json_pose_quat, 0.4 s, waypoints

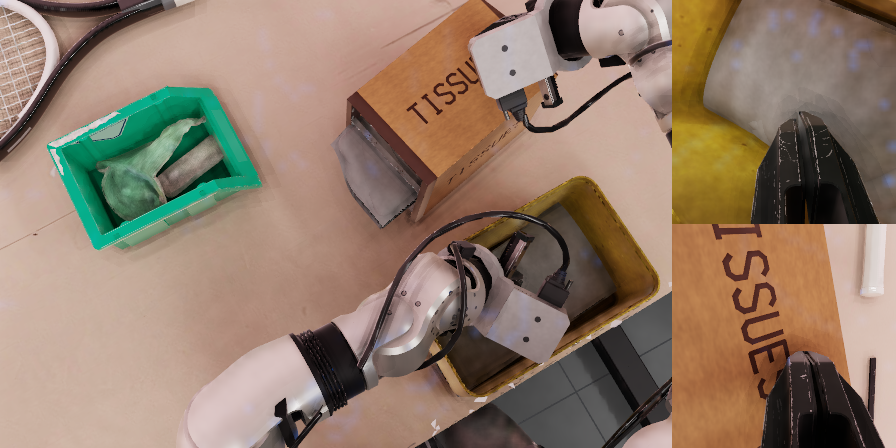R 392 -229 147, 49 39 -78, 85 -1 53, 0. L 194 -174 51, -10 -62 -77, -49 71 -51, 0. Camera 140 46 840, 22 -11 -97, -45 -89 0
{"right": {"position": [0.392, -0.229, 0.147], "rotation": [0.054, 0.632, 0.700, 0.327], "gripper": 0.000}, "left": {"position": [0.194, -0.174, 0.051], "rotation": [0.129, 0.226, -0.915, 0.310], "gripper": 0.000}}

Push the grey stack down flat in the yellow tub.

{"right": {"position": [0.387, -0.234, 0.134], "rotation": [0.047, 0.642, 0.701, 0.306]}, "left": {"position": [0.190, -0.174, 0.035], "rotation": [0.130, 0.218, -0.916, 0.310]}}
